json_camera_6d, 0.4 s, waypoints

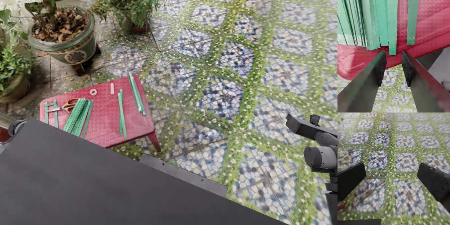R 579 37 708, 29 -29 91, 92 35 -18, 86. L -501 189 810, 1 45 89, 100 7 -5, 25. Base. Head 23 63. Camera 842, -1 -44 -90
{"right": {"position": [0.579, 0.037, 0.708], "rotation": [0.267, -0.889, -0.372, 0.918, 0.352, -0.183], "gripper": 0.086}, "left": {"position": [-0.501, 0.189, 0.810], "rotation": [0.085, -0.892, 0.444, 0.996, 0.073, -0.046], "gripper": 0.025}, "base": [0.000, 0.000, 0.000], "head": [0.399, 1.100]}

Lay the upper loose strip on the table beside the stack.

{"right": {"position": [0.579, 0.037, 0.708], "rotation": [0.267, -0.889, -0.371, 0.918, 0.352, -0.185], "gripper": 0.086}, "left": {"position": [-0.503, 0.197, 0.817], "rotation": [0.085, -0.892, 0.444, 0.996, 0.073, -0.046], "gripper": 0.025}, "base": [0.000, 0.000, -0.001], "head": [0.399, 1.100]}
